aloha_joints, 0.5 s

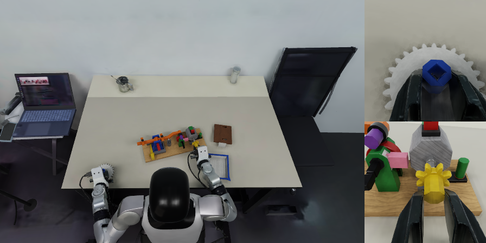R joints -13 -28 18 -9 33 19 -11, 357 -120 62, 93 25 -28, 26 -97 0, 17. L joints 19 33 26 -8 -37 24 -8, 234 356 19, 85 19 -50, 22 -98 0, 24. Camera -180 -18 1068, 57 -2 -82, 0 -100 2
[0.327, 0.582, 0.448, -0.148, -0.646, 0.421, -0.133, 0.29, -0.228, -0.492, 0.318, -0.151, 0.577, 0.337, -0.197, 0.22]

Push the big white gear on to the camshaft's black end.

[0.325, 0.583, 0.439, -0.151, -0.642, 0.428, -0.136, 0.00, -0.239, -0.488, 0.324, -0.151, 0.575, 0.345, -0.203, 0.00]
